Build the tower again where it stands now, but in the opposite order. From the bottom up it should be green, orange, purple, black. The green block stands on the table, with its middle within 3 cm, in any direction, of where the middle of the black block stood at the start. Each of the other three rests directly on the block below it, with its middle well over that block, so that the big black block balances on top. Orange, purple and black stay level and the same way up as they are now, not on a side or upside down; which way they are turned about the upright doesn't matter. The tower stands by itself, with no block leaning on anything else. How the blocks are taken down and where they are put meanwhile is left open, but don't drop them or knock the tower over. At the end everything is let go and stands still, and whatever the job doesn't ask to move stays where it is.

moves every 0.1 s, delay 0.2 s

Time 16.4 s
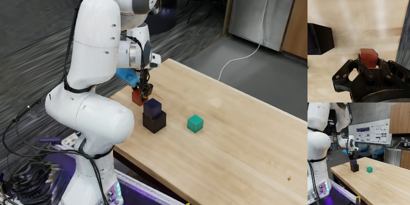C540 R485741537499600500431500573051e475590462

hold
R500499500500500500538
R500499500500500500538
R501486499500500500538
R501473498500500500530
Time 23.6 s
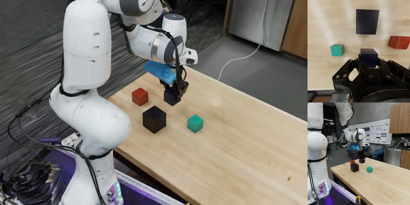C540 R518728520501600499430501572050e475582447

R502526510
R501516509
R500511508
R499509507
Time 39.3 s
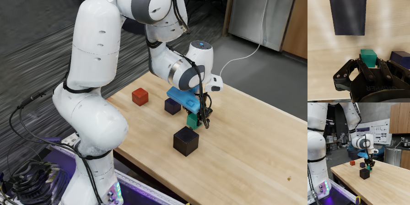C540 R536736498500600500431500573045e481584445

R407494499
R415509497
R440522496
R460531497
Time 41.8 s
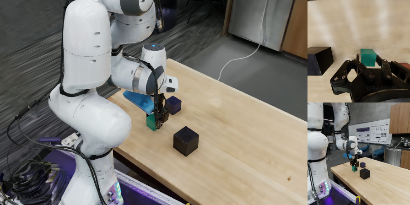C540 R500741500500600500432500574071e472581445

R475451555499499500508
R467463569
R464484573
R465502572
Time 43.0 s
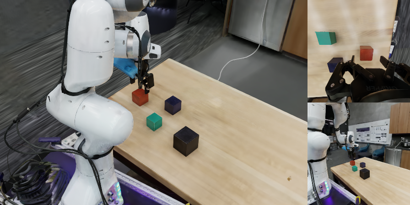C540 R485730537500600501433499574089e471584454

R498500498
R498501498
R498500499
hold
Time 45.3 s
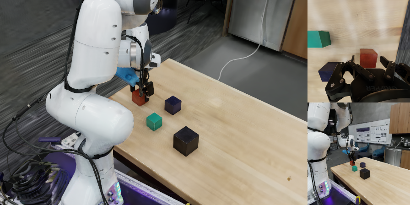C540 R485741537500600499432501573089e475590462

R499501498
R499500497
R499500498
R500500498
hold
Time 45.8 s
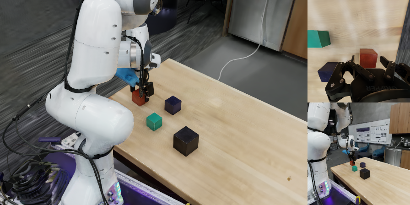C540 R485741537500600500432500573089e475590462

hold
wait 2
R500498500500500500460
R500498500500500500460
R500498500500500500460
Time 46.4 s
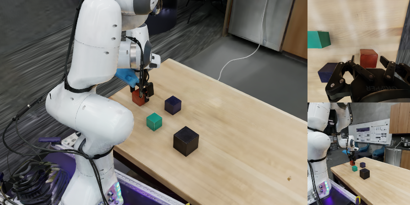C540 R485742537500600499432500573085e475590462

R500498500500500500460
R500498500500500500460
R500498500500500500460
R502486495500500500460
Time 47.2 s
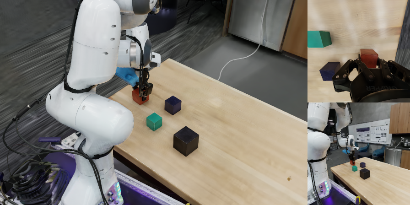C540 R485739537500600500433500574051e474588459

R528453417
R527465414
R524475416
R518490434
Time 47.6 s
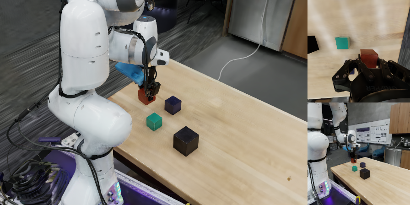C540 R494726517500600500434500575051e466580442

R512501451
R506504473
R503503489501497501490
R503500498501497501490
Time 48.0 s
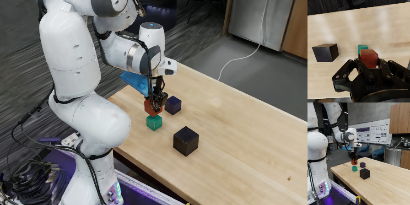C540 R499725500500600499433501575051e459576431

R503498502
R504497503
R504497503
R504497503
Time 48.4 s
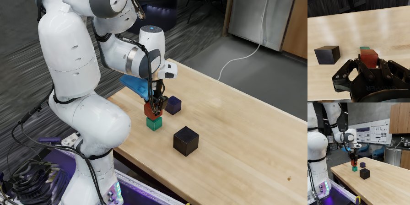C540 R499726498500600498433501574051e459576430

R503497503
R502498503
R501499503
R500499502
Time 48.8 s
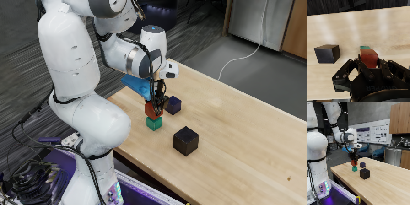C540 R499725498500600499432500573051e459576430

hold
hold
hold
hold
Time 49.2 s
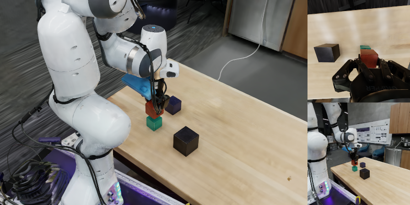C540 R500725499500600500431500573051e459576430

R499505500
R499510500
R499513500
R499516500
R500516500
R500515500
R500512501
R501509501
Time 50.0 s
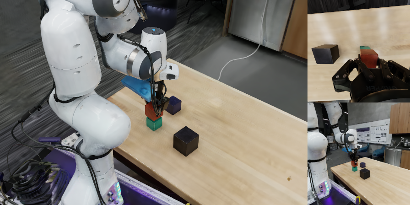C540 R499728499499600499432500573051e461577433

R501507501
R501505501
R501505501
R501505501
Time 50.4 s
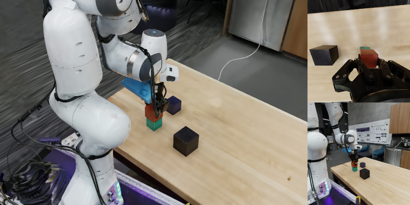C540 R499729498499600499432500573051e462577434

R501505501
R500504501
R500502501
hold
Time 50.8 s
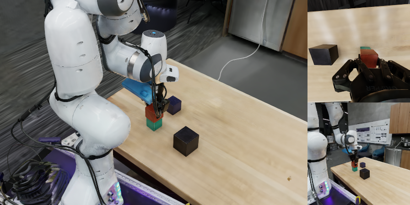C540 R500730499500600499431500572051e462577435

hold
hold
hold
hold
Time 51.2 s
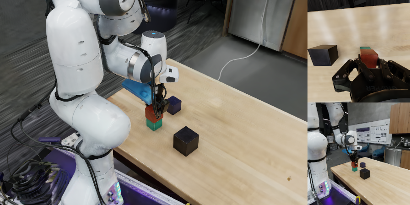C540 R499730499500600499431500573051e463577435

hold
hold
R499499499500500500538
R499499499500500500538
R506494507500500500538
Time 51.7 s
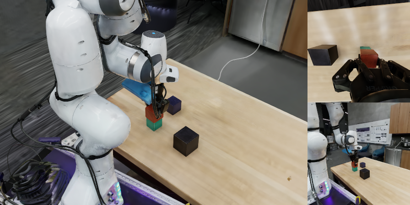C540 R500730499500600500432500573051e463577435

R512489515500500500530
R527488532500500500521
R538490545499500500511
R544498552
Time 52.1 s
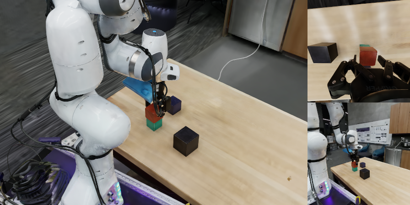C540 R502728503501600501431500573086e464578437

R545508554498500502500
R536518544498501503500
R528524533497501503500
R516522519497500503500
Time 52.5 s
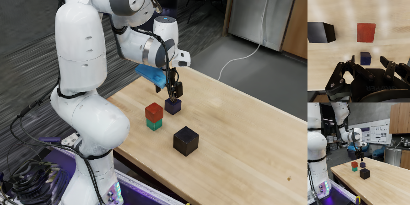C540 R513724516503600502431500573089e470580441

R508516509497500502500
R503509502498500502500
R501504499
R500502497
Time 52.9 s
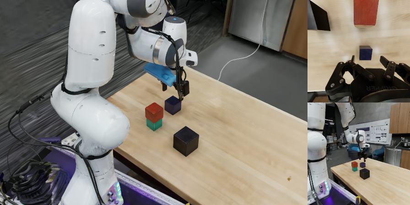C540 R519730523501600501431499573089e478584449

R499502497
R499502497
R499502498
hold
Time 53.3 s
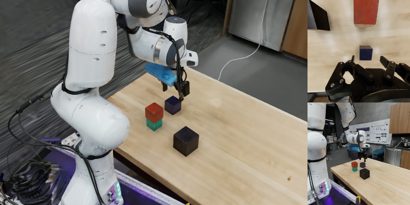C540 R519730523500600500432500573089e478584449

hold
hold
hold
hold
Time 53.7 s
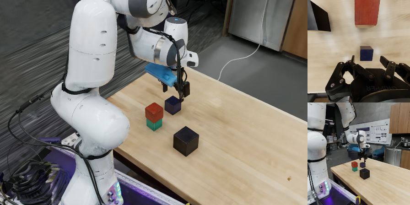C540 R519730523500600500432500573089e478584450

hold
hold
hold
hold
R500513500
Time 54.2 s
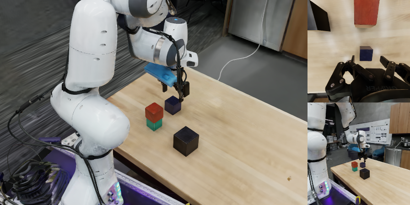C540 R519730523500600500432500573089e478585450

R500527500
R501534501
R502537502
R503527504
R503516504
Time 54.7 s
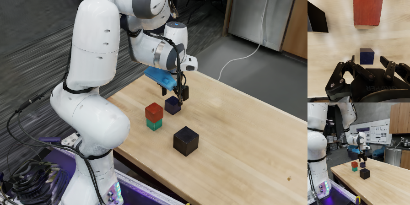C540 R518737522498600499432500573089e481587453

R503506505
R503501505
R503499504
R502500503
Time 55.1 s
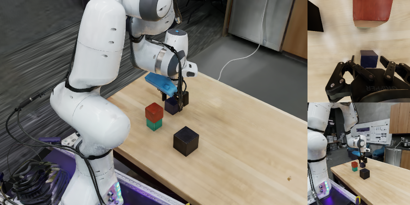C540 R518741522498600499431499573089e484589456

hold
hold
hold
R499501499
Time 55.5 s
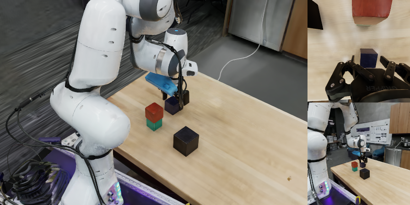C540 R519741523499600500431500572089e484589456

R499500498
R499500498
R499500498
R499499498
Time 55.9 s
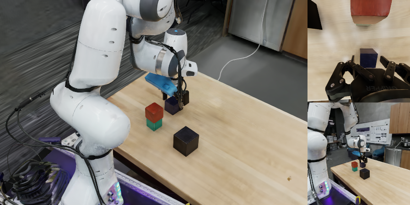C540 R519741523500600500432500573089e484590456

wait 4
R500498499500500500460
R500498499500500500460
R500498499500500500460
R500498499500500500460
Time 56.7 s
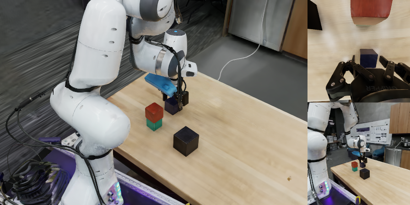C540 R519742523500600500432500573075e484590456

R500498499500500500460
R500498499500500500460
R500488499500500500460
R499477499500500500460
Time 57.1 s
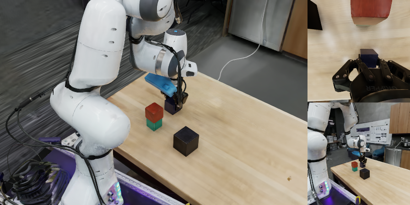C540 R519741523500600500432500573050e484589456

R497455496499500500460
R492437491
R484425482
R477420472
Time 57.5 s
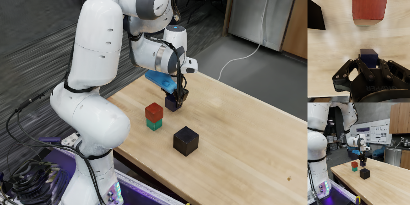C540 R519733523501600500432500574050e479585450

R466430457
R458441446
R454465442
R453485443
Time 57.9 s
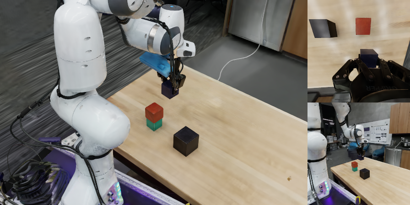C540 R513713515500600499433501574050e464578435

R463502456501497501490
R473513470501497501490
R485510486502497500490
R493506498502497500490
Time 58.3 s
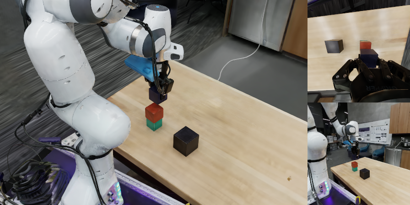C540 R501711500500600498433502574050e451576422

R497500505502497501490
R498497508502497501490
R499496509502497501490
R499496509502497501490
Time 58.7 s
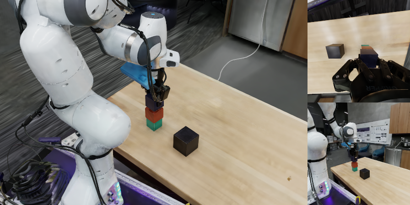C540 R500713497501600498433502574050e449576420

R499496508
R499497507
R500497505
R500498503
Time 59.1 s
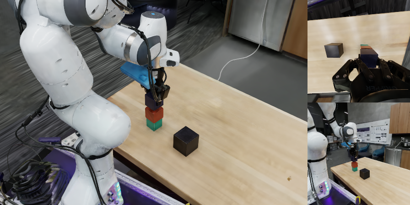C540 R499713498500600499431500573050e449576420

hold
hold
hold
hold
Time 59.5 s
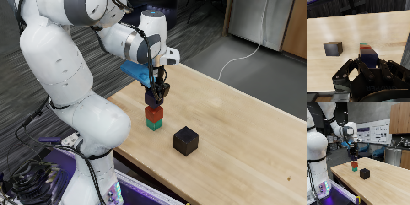C540 R500712499500600500431500572050e449576420

hold
hold
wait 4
R500505501
R500510501
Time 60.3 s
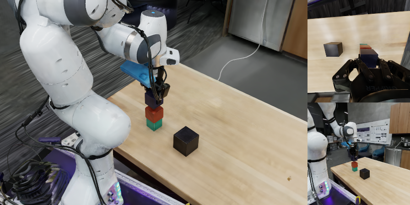C540 R499712499500600500431500572050e449576420

R500513501
R501515501
R502514502
R502513502
R503510502
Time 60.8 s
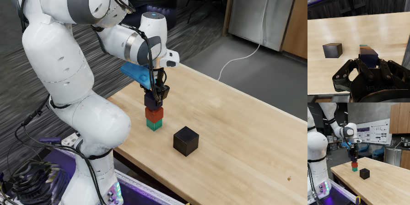C540 R499715499499600498431500572050e451576422

R503507502
R503505502
R503504502
R503503502
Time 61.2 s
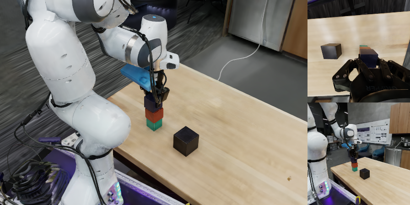C540 R499717499498600498431500572050e452576423

R503503500
R502503499
R502502498
R501502497
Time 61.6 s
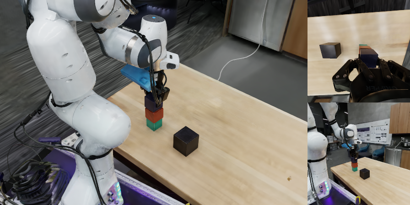C540 R499717500499600500431500572050e453576424

R501501497
R501500497
R501499498
hold
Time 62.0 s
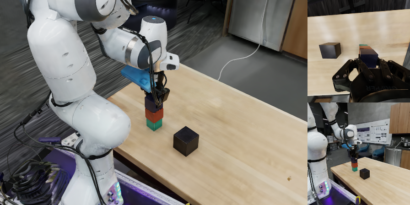C540 R499718499499600500431500572050e453576424

hold
hold
hold
R500498499500501500539
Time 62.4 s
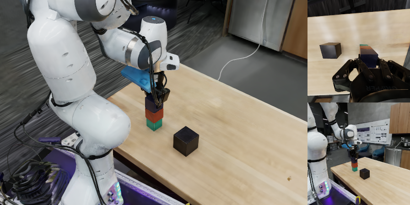C540 R500718499500600499431500572050e453576424

R500498499500501500539
R501484498500501500539
R502471497500500500531
R514453483500500500521
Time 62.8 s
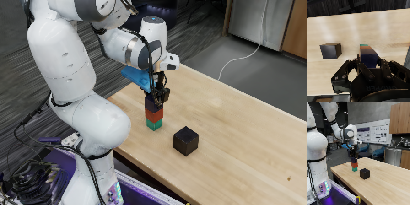C540 R500717499500600500432500573062e452576423

R526440472500500500512
R544451455
R555468443
R556502439500497502500
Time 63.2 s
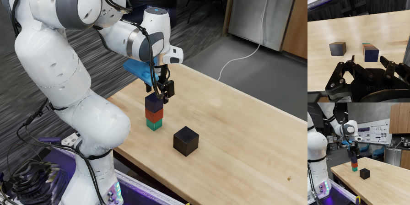C540 R506705493502600499433502575088e446577415

R553531439500497503500
R540555452500497503500
R532570465500497503500
R519568480499496503500
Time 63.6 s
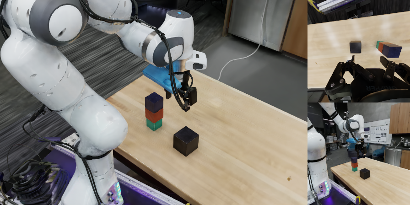C540 R523706475503600500434501575088e446577413

R512561490499496503500
R508541496499497503500
R507524499499497502500
R507511500
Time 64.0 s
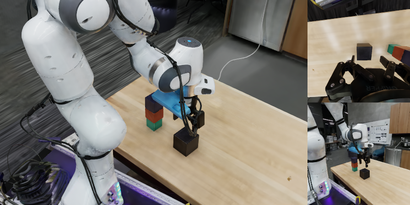C540 R527723470501600500433501574088e458576421

R508504502
R508502502
R507502501
R505503501
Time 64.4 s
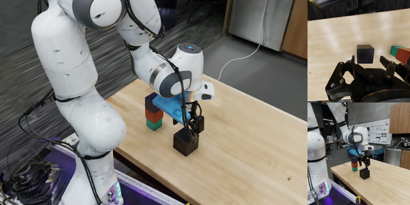C540 R527725470501600500433501574088e462576424

R503503501
R501503501
R499502502
R498501502
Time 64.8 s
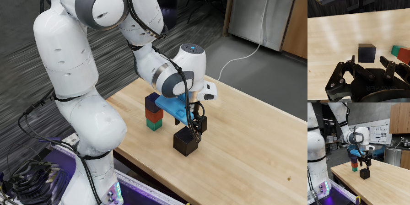C540 R529726469500600499431501573088e463576425

R498500502
R499499501
hold
hold
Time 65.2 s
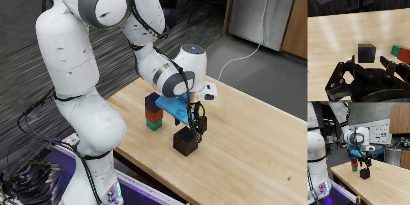C540 R528726470500600499431500573088e464576426

hold
R499508500
R499517500
R499527499
R498535498
R497534498
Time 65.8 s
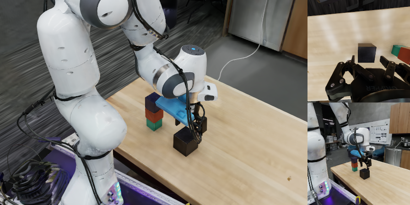C540 R529728470500600500432500573088e466577427

R497530498
R499520499
R500511500
R501505501
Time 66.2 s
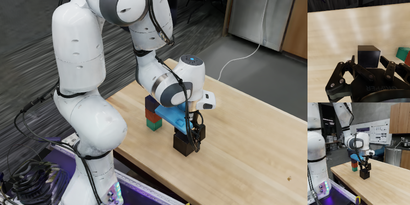C540 R528737470500600500432500573088e474579433

R501501501
hold
hold
hold
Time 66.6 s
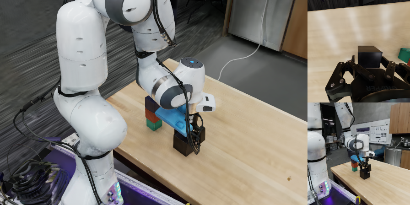C540 R528738470500600500432500573088e476579435

hold
R500501500500500500460
R500500500500500500460
R500500500500500500460
R500500500500500500460
R499488500500500500460
